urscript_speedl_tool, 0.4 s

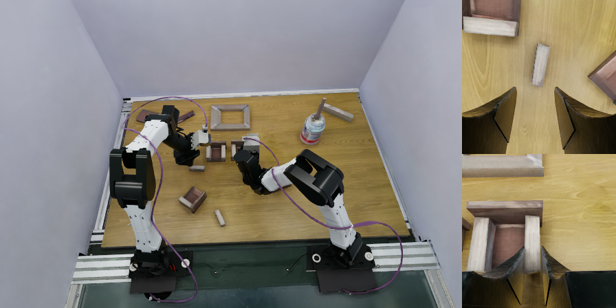R 48 937 594, -1 31 95, 100 0 1, 16. L -177 894 541, 52 85 5, 12 -2 -99, 44. Camera 970, -2 85 53, 100 2 0

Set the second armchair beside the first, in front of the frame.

speedl(in_tool([0.000, 0.001, 0.001, 0.01, 0.01, 0.02]), a=5) # right
rq_move(163) # right
speedl(in_tool([0.000, 0.000, 0.000, 0.00, 0.00, 0.00]), a=5) # left
rq_move(119) # left
